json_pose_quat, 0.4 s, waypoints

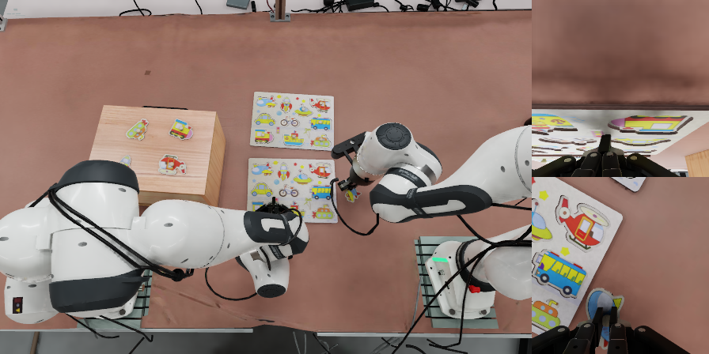R 236 -215 73, 0 2 -100, 43 -90 -2, 12. L 202 32 20, 78 -2 -62, 2 100 -1, 0. Camera -52 39 1041, 31 2 -95, 0 -100 -2
{"right": {"position": [0.236, -0.215, 0.073], "rotation": [0.008, -0.975, -0.222, 0.001], "gripper": 0.012}, "left": {"position": [0.202, 0.032, 0.020], "rotation": [0.434, 0.005, 0.901, -0.010], "gripper": 0.000}}

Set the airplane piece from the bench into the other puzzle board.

{"right": {"position": [0.257, -0.152, 0.078], "rotation": [0.004, -0.941, -0.337, 0.001], "gripper": 0.000}, "left": {"position": [0.199, 0.032, -0.008], "rotation": [0.418, 0.008, 0.908, -0.002]}}
